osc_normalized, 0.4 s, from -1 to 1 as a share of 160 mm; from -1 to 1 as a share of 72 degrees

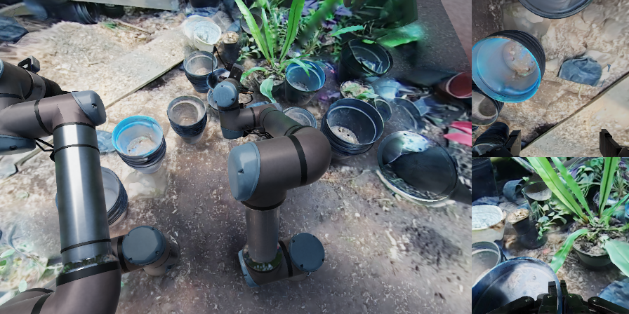R 676 -5 226, 77 -10 -64, -30 -93 -22, 6. L 369 468 443, 48 -1 -88, -1 100 -2, 87. Camera -131 -17 1088, 46 0 -89, 3 -100 2

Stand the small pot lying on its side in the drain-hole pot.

[0.050, -0.018, -0.474, 0.000, 0.000, 0.000, 1.00, 0.000, 0.000, 0.000, 0.000, 0.000, 0.000, -0.99]
